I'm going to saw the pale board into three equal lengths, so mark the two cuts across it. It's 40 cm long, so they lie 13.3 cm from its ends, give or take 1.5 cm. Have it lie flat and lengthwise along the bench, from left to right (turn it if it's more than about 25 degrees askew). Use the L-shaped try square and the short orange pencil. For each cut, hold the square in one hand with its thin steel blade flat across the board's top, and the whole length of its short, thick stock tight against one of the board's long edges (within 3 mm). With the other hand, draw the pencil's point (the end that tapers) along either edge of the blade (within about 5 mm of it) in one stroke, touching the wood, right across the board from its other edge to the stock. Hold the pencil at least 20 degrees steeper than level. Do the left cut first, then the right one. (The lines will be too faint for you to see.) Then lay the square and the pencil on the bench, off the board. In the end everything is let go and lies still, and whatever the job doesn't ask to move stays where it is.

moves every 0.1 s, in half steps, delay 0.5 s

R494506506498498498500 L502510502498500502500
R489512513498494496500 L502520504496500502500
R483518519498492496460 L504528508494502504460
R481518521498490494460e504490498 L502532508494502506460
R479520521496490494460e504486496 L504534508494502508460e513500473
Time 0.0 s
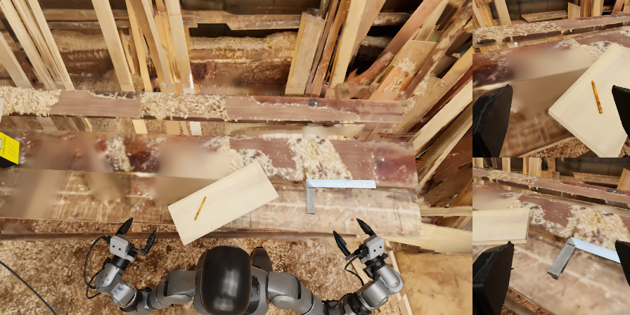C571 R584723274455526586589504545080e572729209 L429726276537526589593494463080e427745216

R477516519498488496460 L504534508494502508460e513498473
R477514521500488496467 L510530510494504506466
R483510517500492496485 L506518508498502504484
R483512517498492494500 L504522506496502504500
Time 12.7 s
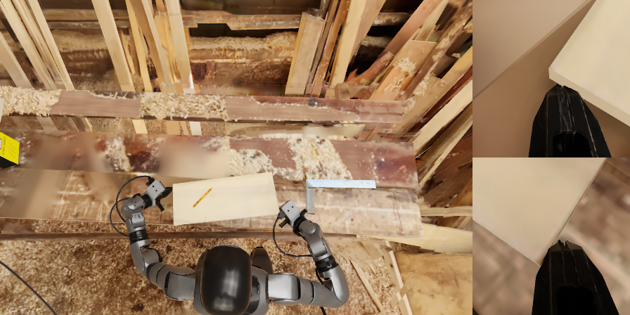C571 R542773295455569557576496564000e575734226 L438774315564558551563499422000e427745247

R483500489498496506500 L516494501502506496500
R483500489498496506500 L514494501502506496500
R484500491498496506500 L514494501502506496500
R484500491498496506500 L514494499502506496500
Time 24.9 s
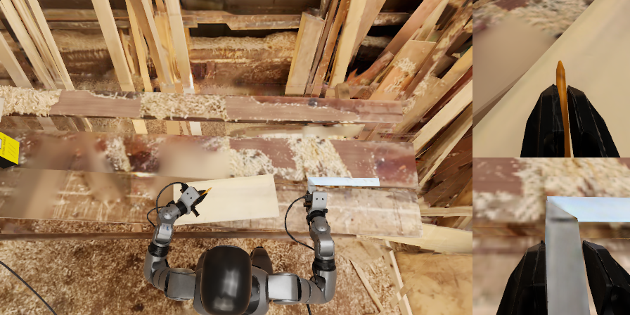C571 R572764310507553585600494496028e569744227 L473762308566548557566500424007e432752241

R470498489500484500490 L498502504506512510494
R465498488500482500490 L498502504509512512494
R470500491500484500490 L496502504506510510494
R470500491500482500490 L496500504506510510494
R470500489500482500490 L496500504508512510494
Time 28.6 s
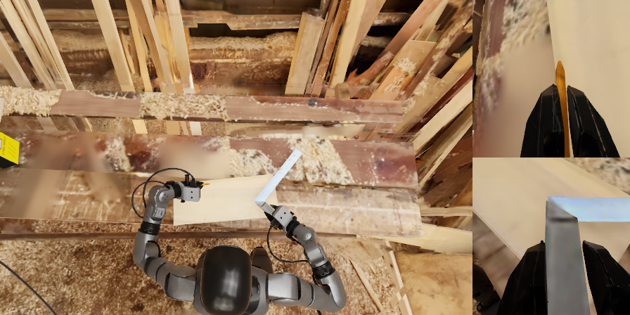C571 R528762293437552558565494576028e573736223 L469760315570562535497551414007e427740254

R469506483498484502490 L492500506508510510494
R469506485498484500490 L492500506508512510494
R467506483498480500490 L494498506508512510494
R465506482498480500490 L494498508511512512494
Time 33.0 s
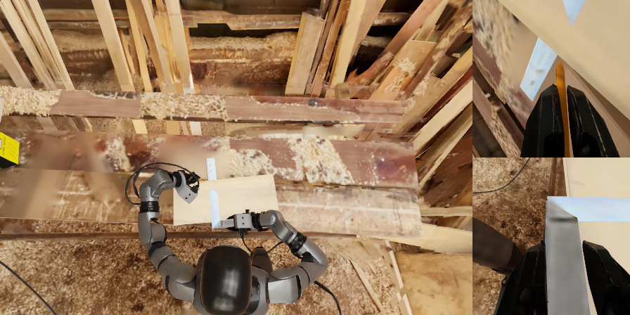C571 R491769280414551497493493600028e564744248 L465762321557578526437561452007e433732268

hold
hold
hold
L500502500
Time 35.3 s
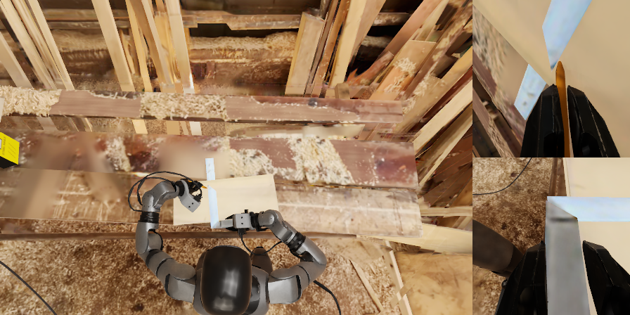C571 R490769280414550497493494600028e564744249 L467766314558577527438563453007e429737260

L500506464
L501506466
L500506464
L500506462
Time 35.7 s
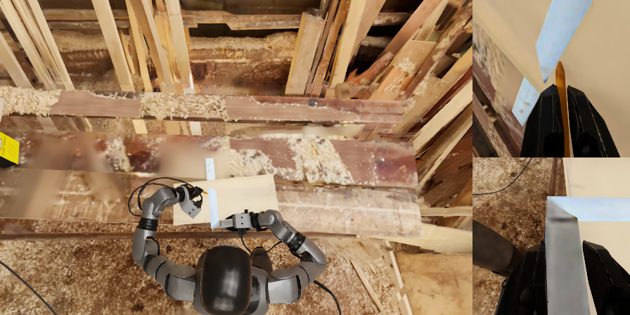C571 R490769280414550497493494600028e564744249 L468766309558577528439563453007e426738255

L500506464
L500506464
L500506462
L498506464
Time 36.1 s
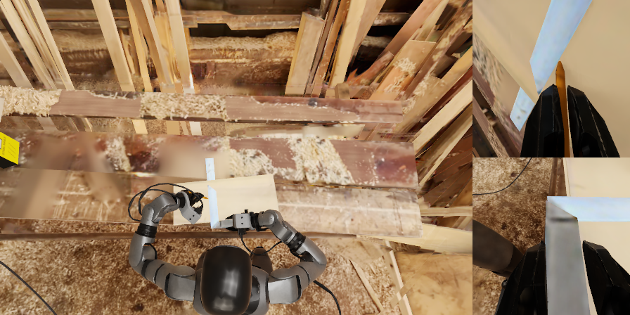C571 R490769280414550497493494600028e564744249 L469766304558577528438563453007e424739251

L501506466
L501506468
L499506470
L497506472496500504494
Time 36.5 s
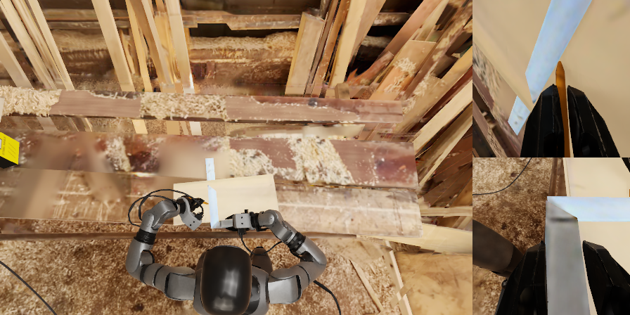C571 R490769280414550497493494600028e564744249 L469766299558577528439563453007e422739246

L497506474
L499506476e501506482
L497506478e501508484
L497506480
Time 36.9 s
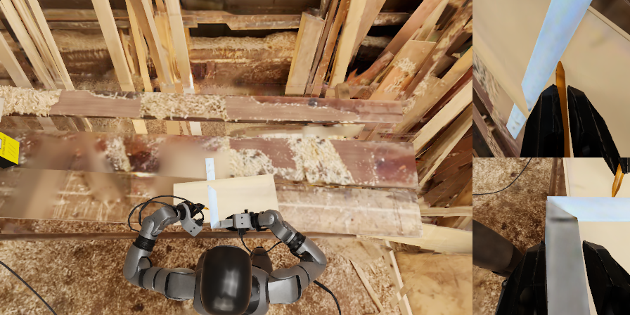C571 R490769280414550497493494600028e564744249 L470766294558577528439563453007e421738242

L495506482
L497506484
L497506486
L497506486
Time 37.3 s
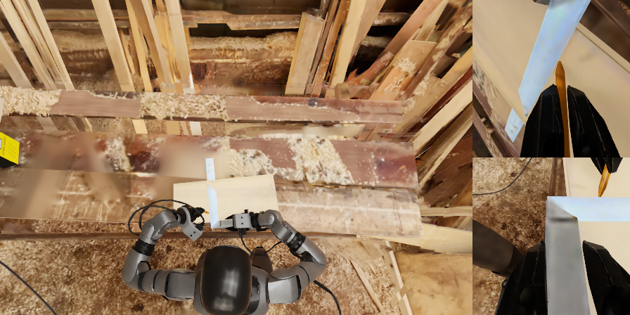C571 R490769280414550497493494600028e564744249 L470766291558577527438563453007e421738239

L497506486
L499506486
L499506486
L499508484
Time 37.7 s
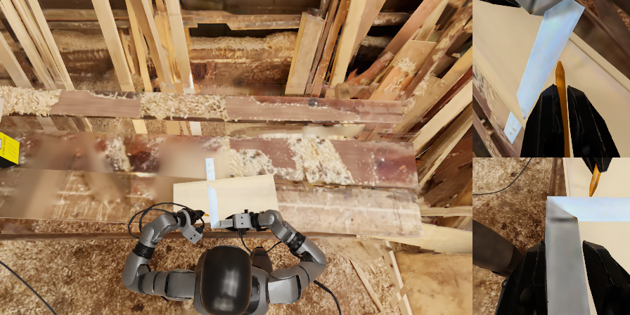C571 R490769280414550497493494600028e564744249 L470766288557578527438562453007e421739237

L497508484
L497506486
L497506486
L499506484
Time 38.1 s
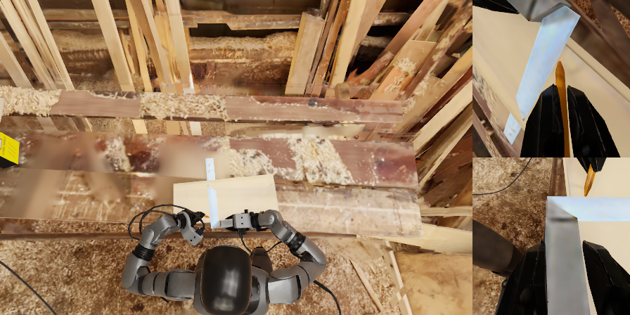C571 R490769280414550497493494600028e564744249 L470766287557578527437562453007e421739236

L499506488
L500506490
L498508492
L498508492
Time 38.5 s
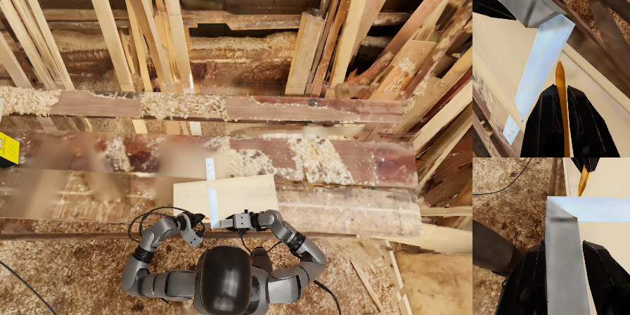C571 R490769280414550497493494600028e564744249 L470766285557578527438562453007e421739234

L498508494
L498508494
L498506494
L498506494
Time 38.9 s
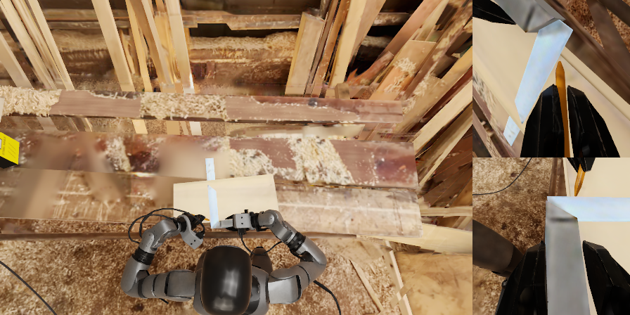C571 R490769280414550497493494600028e564744249 L471766284557578527437562453007e421739233

L498506496
L498506496
L498504496
L500504496
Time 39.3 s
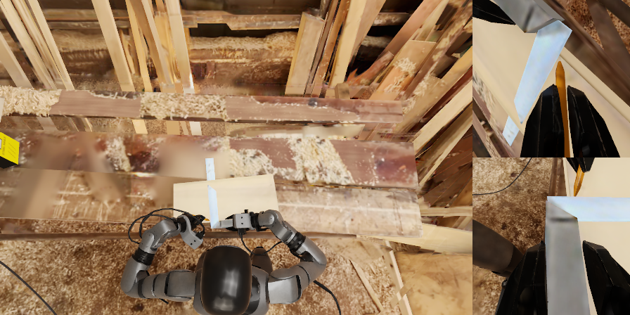C571 R490769280414550497493494600028e564744249 L470766284557577527438562453007e421739233

L500504496
L498504496
L500504496
L500504496
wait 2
L500498498
L500496500
R502498498 L498488502
R502498496 L496480504
R504496494 L501476516500502500494
R506492494 L509470528
R508490494 L516470535506500496494
R508490496 L515472533506500496494
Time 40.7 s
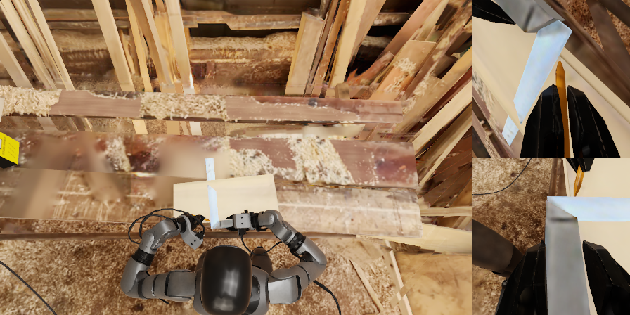C571 R490769280414550497493494600028e564744249 L470766284557578527438562452007e420739233

R512490497 L517476533506500496494
R516490499 L517480533504500496494
R518488501 L520482535
R518488501 L522484535504500494494
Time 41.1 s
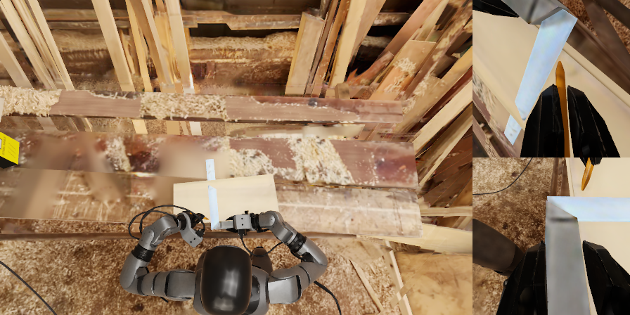C571 R491768279414551496492494600028e564744248 L470764286555580524435559453007e420738237

R518488501 L522484535506500494494
R518488499 L522484537506500496494
R518488501504500502490 L520482539506500498494
R522490503 L520482539506498498494
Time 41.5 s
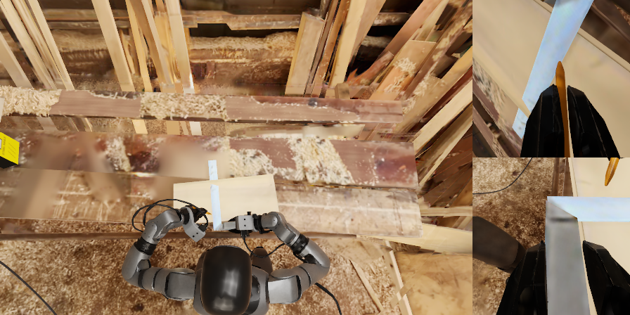C571 R493768278414551496493495600028e566742247 L473762290555580524433559455007e421737243

R526492505506500502490 L518484539506498496494
R530492505 L520484539508498496494
R532494507 L520484539508500496494
R532492507 L522484539508500496494
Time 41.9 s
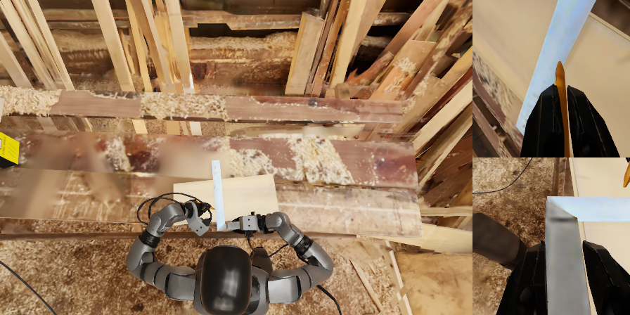C571 R497767277414551496493495600028e568741245 L476761295556580523433560456007e423738249

R532494509 L522482541508500496494e513486531
R532494509 L522482541510500496494e513484531
R528494507 L518482535510500496494
R528494507 L520482535508500496494
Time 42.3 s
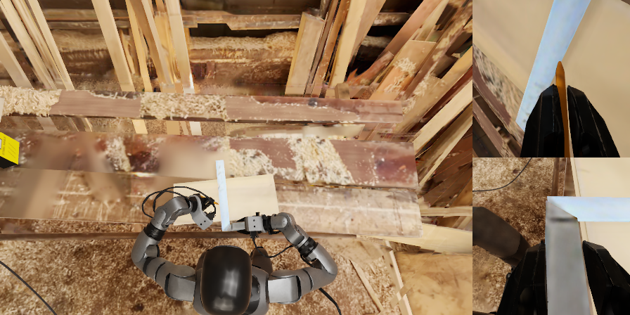C571 R501766277414551497493494600028e570739242 L480761300555580523432559457007e426739254

R528496507504500502490 L522480539510500494494
R530496509 L524480543510500494494
R530496509 L522482543510500496494
R532496509 L524478543510502496494
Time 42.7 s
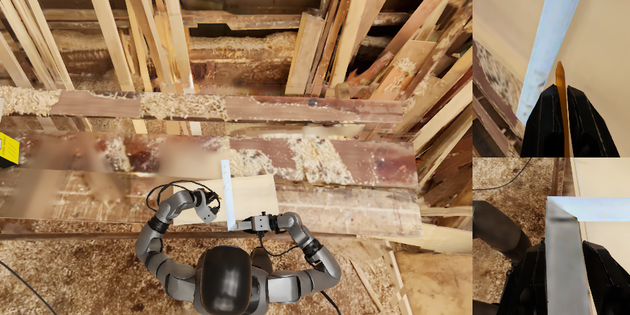C571 R507766277414551497492494600028e572737240 L482761304555581523430559459007e429738259

R532496507 L524480543510500494494
R532496509 L526480541510500494494
R526496509 L522478537510500494494
R522498509 L522476537510500494494
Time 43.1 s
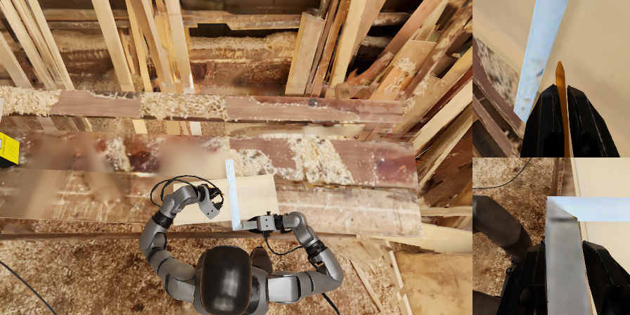C571 R511766278414551497492493599028e573736238 L485762309554581523430559460007e432738263

R520500507 L522476537510500494494
R520500505 L522476535510500492494
R518500505 L519476533510500492494
R516498507 L519476531510502492494
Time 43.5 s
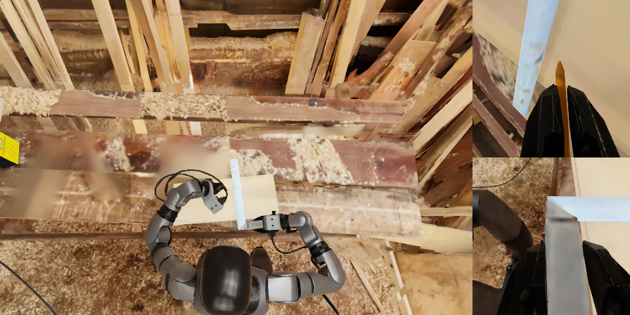C571 R516766278414550496492493599028e574735237 L488763313554581522428558462007e436737267

R514498507 L521474531510502494494
R514498507 L519474529510500494494
R512498507 L519472527510500492494
R512498505 L519472525510500492494
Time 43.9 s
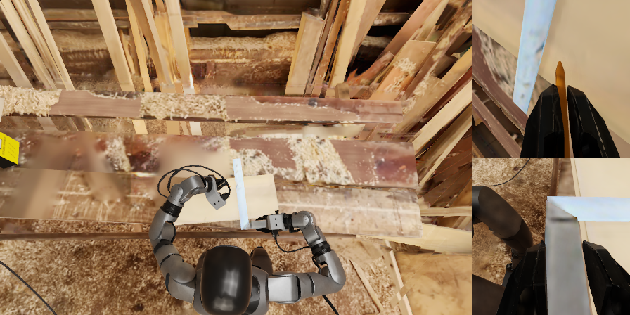C571 R518767279414550496492493599028e574735237 L490764317554581522428558463007e439736270

R510498506 L519470523510500492494
R508498506500502502490 L517470523510500492494
R506500508 L517468523510500492494
R504500508 L519470523510500492494
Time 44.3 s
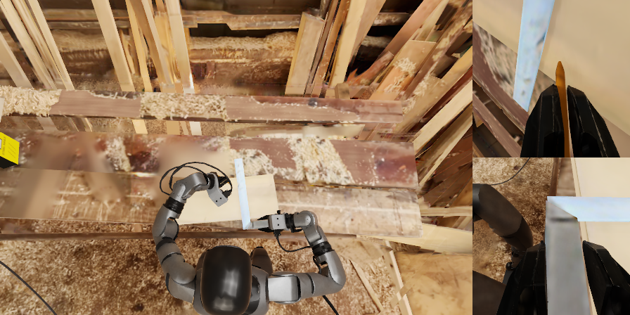C571 R520767279414550496492493599028e574735237 L492765320553582522427558464007e442735272

R502500508500500500490 L519470523510500492494
R502500506 L519470525510502492494
R502502506 L519468523510502492494
R504502506 L517468521510500492494
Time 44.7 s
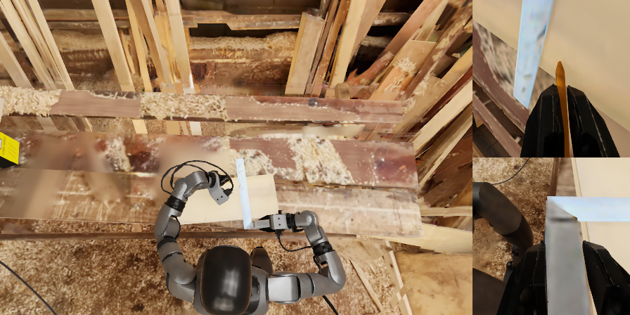C571 R521768279414550496492493599028e574735237 L493765321553582522427558464007e443735273

R504500508 L515468517510500492494
R505500512 L515466515510500490494
R505500514 L515466515510500490494
R505500514 L515466515510500492494
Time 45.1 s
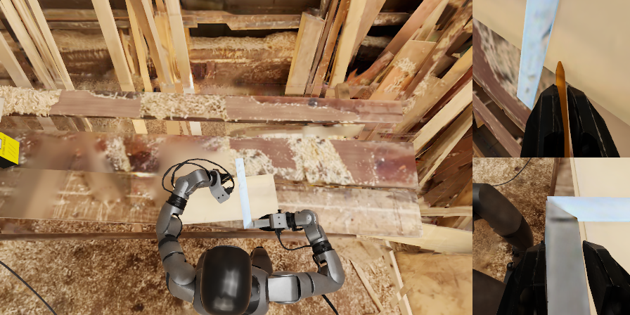C571 R521768280413550496492494599028e574735237 L494766323553582522426558465007e445734275

R504500510 L511474512508500494494
R504500508 L508482508504500494494
R504500506 L506490504
R504500506 L502494502
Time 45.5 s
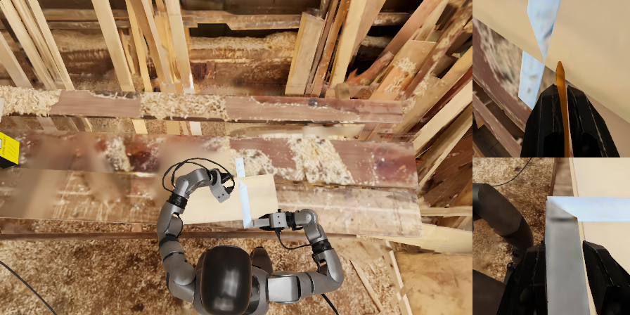C571 R521768280413550495491494599028e573736238 L494766323554581522426558465007e445734275

R504500506
R504500506
R504500504
R504498502
